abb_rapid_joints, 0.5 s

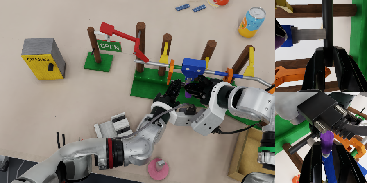R joints -73 -57 35 41 -49 -75 26, 372 -122 143, 39 63 -67, -4 74 67, 14. L joints -62 -4 -67 29 33 54 5, 410 -94 92, 95 -28 -12, -12 0 -99, 12. Camera 75 -59 662, 45 10 -89, 22 -97 0
T_ROB_R: MoveAbsJ [-72.7,-56.8,34.8,41.3,-49.2,-75.2,25.6], vmax, fine, tool0;
T_ROB_R: g_MoveTo 14.1;
T_ROB_L: MoveAbsJ [-61.9,-3.6,-66.9,29.4,33.2,53.8,5.0], vmax, fine, tool0;
T_ROB_L: g_MoveTo 11.8;

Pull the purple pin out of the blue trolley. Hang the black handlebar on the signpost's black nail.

T_ROB_R: MoveAbsJ [-68.0,-63.3,34.9,32.1,-40.7,-73.2,30.9], vmax, fine, tool0;
T_ROB_R: g_MoveTo 0.0;
T_ROB_L: MoveAbsJ [-61.0,-4.6,-66.6,32.0,32.8,52.1,6.6], vmax, fine, tool0;
T_ROB_L: g_MoveTo 0.0;
